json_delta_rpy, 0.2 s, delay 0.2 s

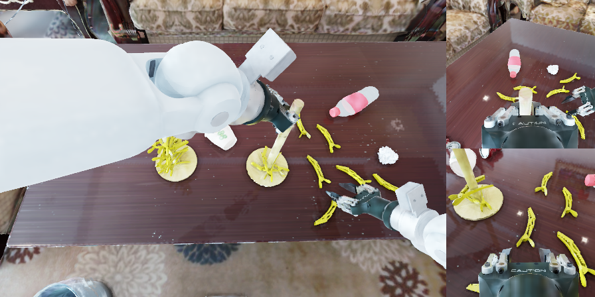R 501 -340 40, 57 29 -77, 45 -89 0, 50. L 588 -157 298, 36 -62 -70, -87 -50 -1, 21. Camera 302 0 707, 45 -1 -89, -1 -100 1

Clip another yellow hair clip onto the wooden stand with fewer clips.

{"right": {"position": {"x": 8.0, "y": 3.4, "z": -11.1}, "grip": 0.50}, "left": {"grip": 0.09}}
